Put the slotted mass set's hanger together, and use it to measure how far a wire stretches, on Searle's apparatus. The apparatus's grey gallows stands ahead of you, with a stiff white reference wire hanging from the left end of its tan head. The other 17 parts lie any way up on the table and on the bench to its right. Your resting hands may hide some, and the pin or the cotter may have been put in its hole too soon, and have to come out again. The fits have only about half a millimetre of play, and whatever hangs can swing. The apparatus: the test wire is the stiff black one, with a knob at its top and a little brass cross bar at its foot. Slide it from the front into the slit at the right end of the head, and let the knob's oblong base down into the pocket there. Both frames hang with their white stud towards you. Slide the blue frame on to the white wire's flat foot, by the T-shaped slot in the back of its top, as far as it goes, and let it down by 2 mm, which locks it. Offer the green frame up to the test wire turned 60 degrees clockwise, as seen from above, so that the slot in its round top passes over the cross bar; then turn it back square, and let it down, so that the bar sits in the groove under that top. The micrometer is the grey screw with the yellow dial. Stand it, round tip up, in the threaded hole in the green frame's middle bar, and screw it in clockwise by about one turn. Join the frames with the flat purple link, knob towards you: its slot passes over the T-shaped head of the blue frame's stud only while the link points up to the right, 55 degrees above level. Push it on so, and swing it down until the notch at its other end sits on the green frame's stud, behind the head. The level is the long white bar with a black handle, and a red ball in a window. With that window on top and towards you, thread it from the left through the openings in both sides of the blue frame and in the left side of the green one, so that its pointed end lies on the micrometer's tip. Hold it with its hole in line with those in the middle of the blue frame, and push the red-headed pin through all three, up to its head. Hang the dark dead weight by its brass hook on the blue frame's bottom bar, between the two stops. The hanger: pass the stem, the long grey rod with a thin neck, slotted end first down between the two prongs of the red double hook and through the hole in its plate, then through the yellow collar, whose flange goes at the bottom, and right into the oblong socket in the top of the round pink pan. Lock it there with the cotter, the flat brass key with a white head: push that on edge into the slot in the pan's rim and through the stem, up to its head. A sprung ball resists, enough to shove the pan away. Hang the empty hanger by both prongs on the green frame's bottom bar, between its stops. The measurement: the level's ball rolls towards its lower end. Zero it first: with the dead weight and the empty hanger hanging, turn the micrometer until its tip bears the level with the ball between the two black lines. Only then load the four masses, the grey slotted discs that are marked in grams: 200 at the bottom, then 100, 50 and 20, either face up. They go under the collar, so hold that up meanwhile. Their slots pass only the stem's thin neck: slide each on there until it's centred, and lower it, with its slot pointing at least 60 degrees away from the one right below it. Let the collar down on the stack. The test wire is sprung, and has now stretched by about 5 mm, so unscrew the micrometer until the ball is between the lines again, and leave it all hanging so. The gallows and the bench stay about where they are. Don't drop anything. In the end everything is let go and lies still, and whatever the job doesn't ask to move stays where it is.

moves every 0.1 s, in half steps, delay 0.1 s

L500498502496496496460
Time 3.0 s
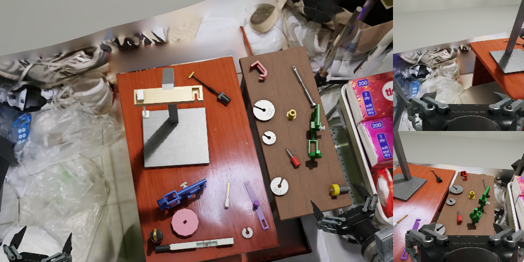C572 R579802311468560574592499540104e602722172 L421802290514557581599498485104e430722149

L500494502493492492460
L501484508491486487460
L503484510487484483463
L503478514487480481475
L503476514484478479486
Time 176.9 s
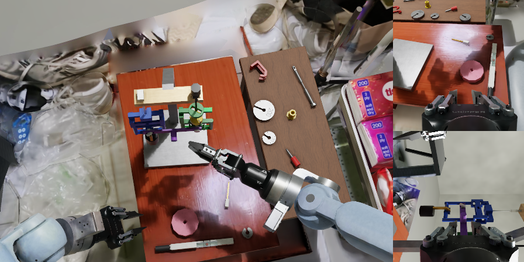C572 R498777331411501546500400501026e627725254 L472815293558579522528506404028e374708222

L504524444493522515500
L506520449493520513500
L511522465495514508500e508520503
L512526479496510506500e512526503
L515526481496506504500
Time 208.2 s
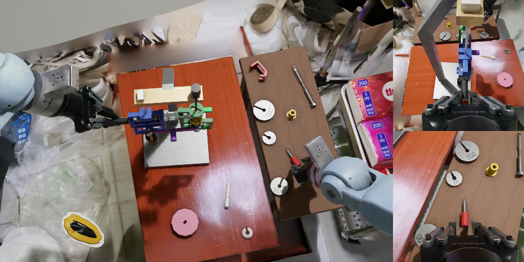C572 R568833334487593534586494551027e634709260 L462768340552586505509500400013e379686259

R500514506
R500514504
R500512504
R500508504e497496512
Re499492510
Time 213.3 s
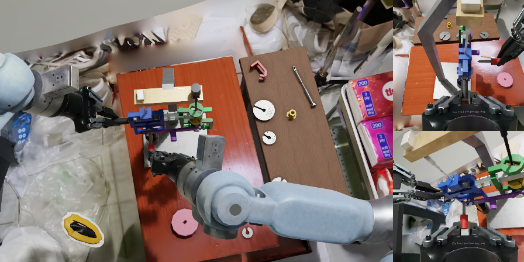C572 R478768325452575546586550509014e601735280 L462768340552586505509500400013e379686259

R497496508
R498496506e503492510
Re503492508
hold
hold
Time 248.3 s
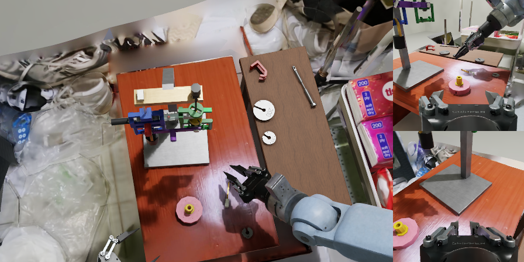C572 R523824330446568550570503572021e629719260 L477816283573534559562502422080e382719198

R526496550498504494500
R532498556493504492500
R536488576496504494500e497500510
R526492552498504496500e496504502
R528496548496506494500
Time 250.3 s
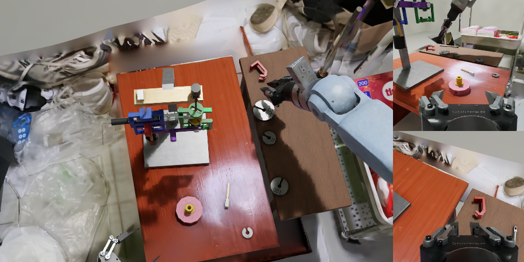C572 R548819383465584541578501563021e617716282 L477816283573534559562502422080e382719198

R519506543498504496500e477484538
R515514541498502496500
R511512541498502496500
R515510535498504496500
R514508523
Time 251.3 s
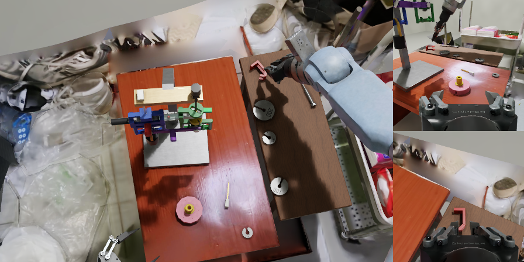C572 R550823397470587540580500560021e606714294 L477816283573534559562502422080e382719198

R498514504
R500512502
R502508500e495492508
R502504500e497490508
R504500502
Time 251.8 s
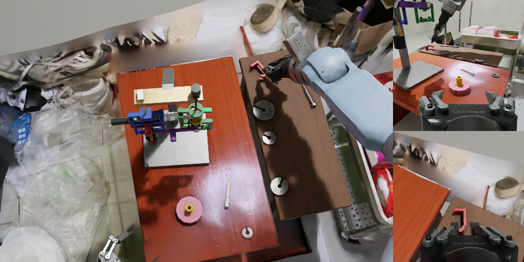C572 R550826398469587539580501560021e604714296 L477816283573534559562502422080e382719198

hold
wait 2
R496512506
R493522511500500498500
R493524509
R502516504
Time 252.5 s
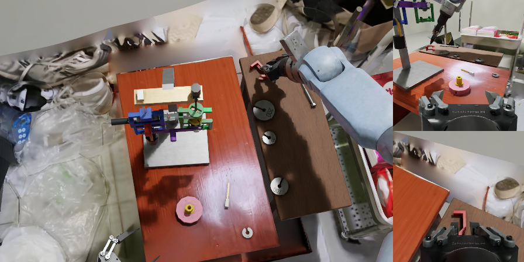C572 R548828400470587540580500560021e601715297 L477816283573534559562502422080e382719198

R504514504
R502514504
R496516504
R500516504
R500516504e483498511
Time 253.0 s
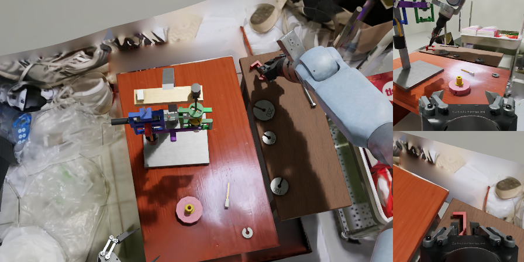C572 R548831401470587540580500560021e597716299 L477816283573534559562502422080e382719198

R500514504e485496511
R502506506
R504500504
hold
hold
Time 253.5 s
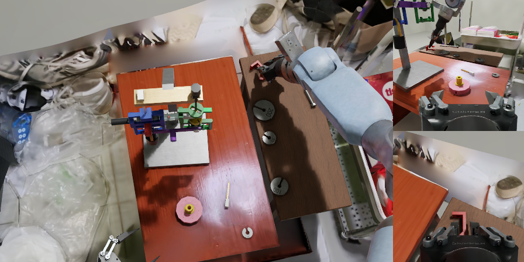C572 R547833402471587539580500560021e594716300 L477816283573534559562502422080e382719198

R502500500500502498479
R502500500500502498479
R498498500500500500488
hold
hold
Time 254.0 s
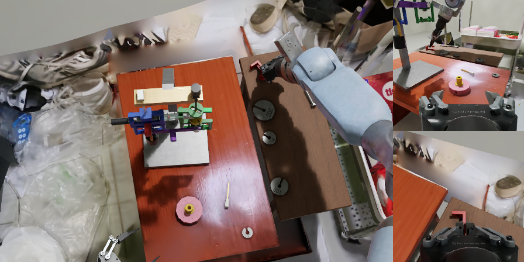C572 R548833402471587540580499560005e595716300 L477816283573534559562502422080e382719198

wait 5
R500482500 L506494504502506504461
R500462500 L511488507504510506461
R497444488498504502496 L517478515511516509470
R488436471494506506496 L519474517513520511489
R484456473496504506496 L513478517511514507500
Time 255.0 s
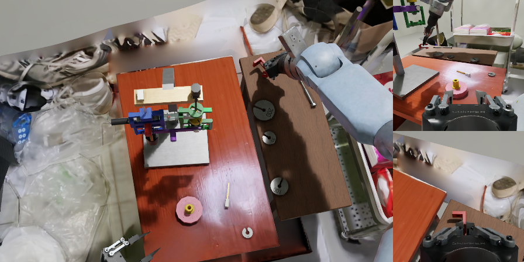C572 R549825400472588539582500558005e601713299 L480814283577535553554508416042e381718200

R481470461495506510496 L513480515509512507500
R481476437487512513496 L517480513511516509500
R487476429485514513496e550478472 L521472516513520511500
R481482453493506511496e529474490 L511482513509512507500
R485482453493506509496 L511480515509512507500e500502504
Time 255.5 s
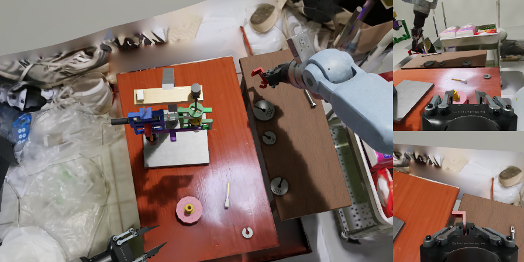C572 R546817388467588535586513549005e612708292 L484809287581537546541519411041e380718203

R489478439489512511496 L517480513511516509500
R487474429487514515496 L522470520513518509500
R484484449491508511496 L515480513508512505500
R484484451491506509496e523476486 L513480515510512505500
R485478439489512513496e531470482 L519480513511516509500
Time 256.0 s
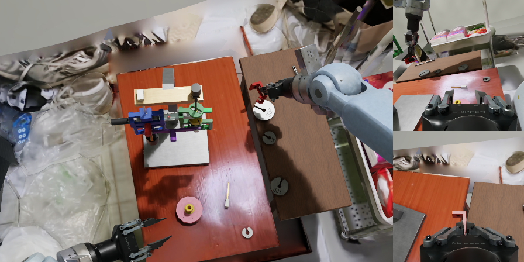C572 R543812376461587531589526538005e621705286 L488805289583540538528529408041e380718206

R491474430487514513496 L523474518513518511500
R490486451491506509496 L517478513508512505500
R486484451493506509496 L515480513508512505500
R488476441489512513496 L519480513511516509500
R487474427487514515496e532474466 L523472518513518511500
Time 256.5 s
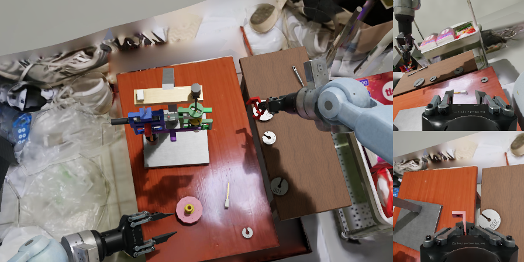C572 R542806362455585527589538526005e627700280 L492801292585544530513538408041e380719209

R486482453493508509496e519478483 L517480513508512505500
R488484449491508509496 L517480513508514505500
R488476441487512513496 L519480511511518509500
R491476428487514513496 L524472520513518509500
R488484453493508509496 L517480513508512505500
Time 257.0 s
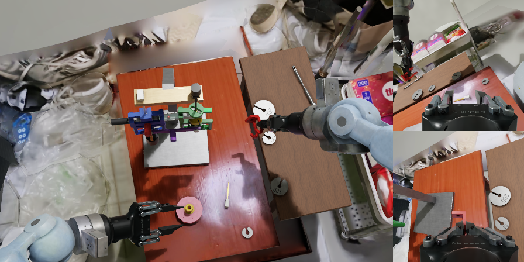C572 R539800348449582525586550511005e634695273 L496796295585548522496547412041e381721215

R486484449491508509496 L515482511509512507500
R488476441487512513496 L517482511511516511500
R489474427487514515496 L525470518513520509500
R490484453493508509496 L517480511508512505500
R486482449491506509496 L515482513508512505500
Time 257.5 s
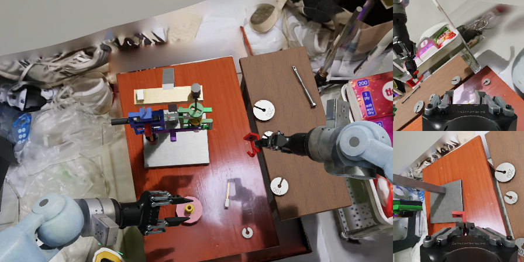C572 R537795335443579523581559498005e639690264 L500792298583553515481553417041e382723221

R487476439487512513496 L519482511511516509500
R489474427485514515496 L523472518515518509500
R488486447491508509496 L517480511508512505500
R488486447491508509496 L515482511509514507500
R487478437487512513496 L519482511511518509500
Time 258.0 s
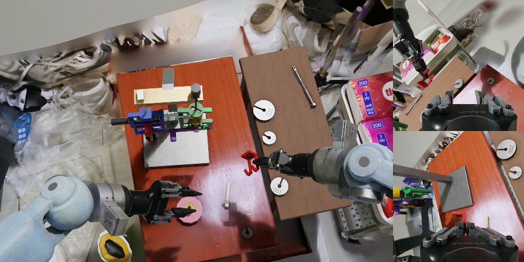C572 R534789323438575522574566485005e642685257 L504788300581558509467557425041e384725228

R488476425485514515496 L525472518513518509500e521518539
R490484449491508509496 L517482511509512507500e516514525
R490486453491508509496 L521474516513516509500
R490482449491510511496 L526470520515526515500
R495492458492506507496 L536458525519530515500
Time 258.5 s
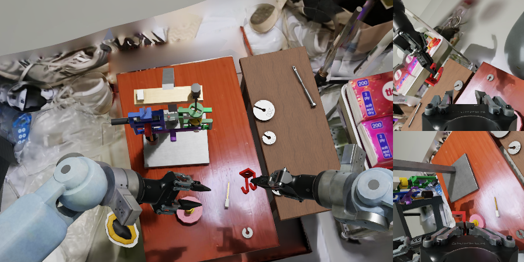C572 R532783310433570523565571472005e644680249 L509783303576565502450560437041e389728237

R495498480 L534460528521530514500
R498500496 L534462526519530517500
R500502496 L534462526519530517500
R500502496 L521476518513518509500
R500502496 L521490514511514507500
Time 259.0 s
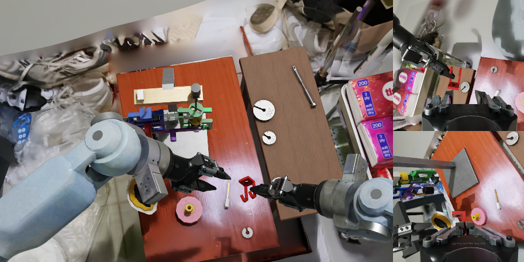C572 R532782307432570523563572469005e645678247 L517774309566575495429560463041e398728257

R500502496 L523502510509516509500
R500502496 L531496510509516507500
R500502496 L519506509506506506500
R500502496 L512512503e503488516
L510514497e499488512
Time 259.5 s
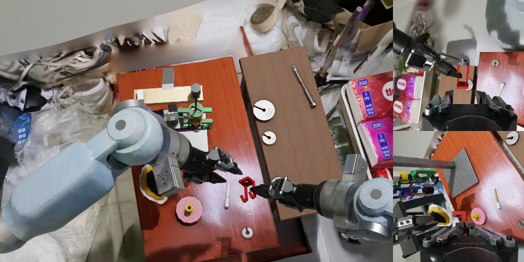C572 R532782306432570522563571469005e645678247 L523774311561579494423558474041e404728265

L506514500
L506514500
L510514499
L510514497
L506508498
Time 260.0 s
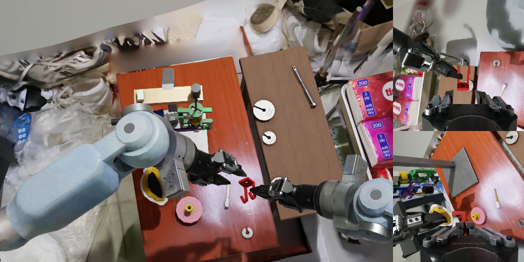C572 R532783306432570522563571469005e645678247 L525777311561579494422557474041e404727266

hold
hold
hold
L510512499
L518520499
L520520495500502500500
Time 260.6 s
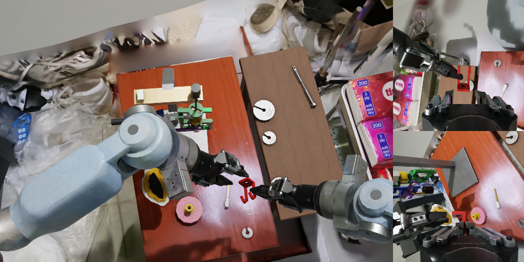C572 R532783306432570522563571469005e645678247 L527779311561579494422557474041e406728266

L510510497
L506510500
L508512499
L510514497
L510512497
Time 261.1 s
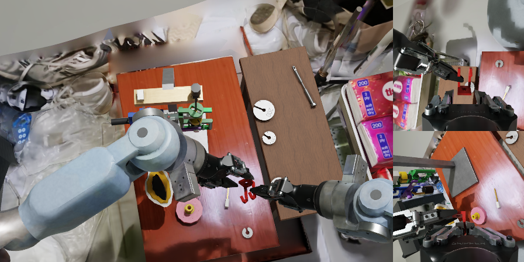C572 R532783306432570522563571469005e645678247 L529782311561579494422557475041e408730267

L508512499
L508512497
L504508498
L502502498
hold
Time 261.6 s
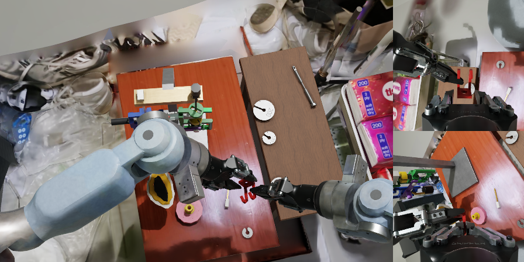C572 R532783306432570522563571469006e645678247 L531784310561579494422557475041e409731267

hold
L500500502500500500460
L500500502500500500460
L500500500500500500471
L500500500500500500475
